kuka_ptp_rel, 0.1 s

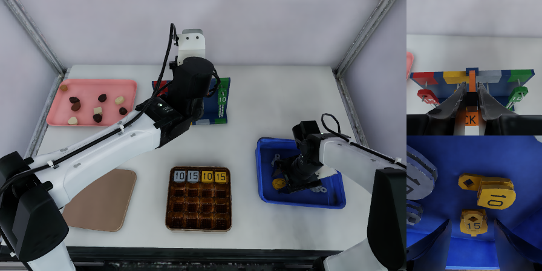R joints 2 99 52 -43 0 78, 267 -261 18, 1 0 -100, -96 -26 -1, 46. L joints -43 112 95 -1 -44 -12, 480 16 272, 97 5 -22, 5 -100 0, 12. Camera 27 -23 737, 49 1 -87, 1 -100 0

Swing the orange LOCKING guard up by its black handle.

R: GRIP(45.0)
L: PTP_REL {A1 0.45, A2 0.83, A3 1.55, A4 -0.51, A5 0.41, A6 0.17}
L: GRIP(8.9)
